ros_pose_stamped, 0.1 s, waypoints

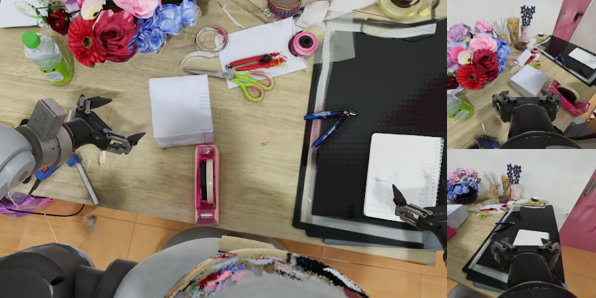R 289 -343 138, 77 21 -61, 26 -97 -1, 102. L 315 270 174, 56 -39 -73, -56 -83 1, 102. Camera 78 29 984, 24 4 -97, 17 -98 0
right_pose: {position: {x: 0.2887, y: -0.3434, z: 0.1376}, orientation: {x: -0.889, y: -0.113, z: -0.439, w: 0.063}}
right_gripper: {position: 0.1018}
left_pose: {position: {x: 0.3150, y: 0.2700, z: 0.1735}, orientation: {x: 0.890, y: -0.274, z: 0.348, w: 0.110}}
left_gripper: {position: 0.1018}

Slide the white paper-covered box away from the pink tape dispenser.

finished: true
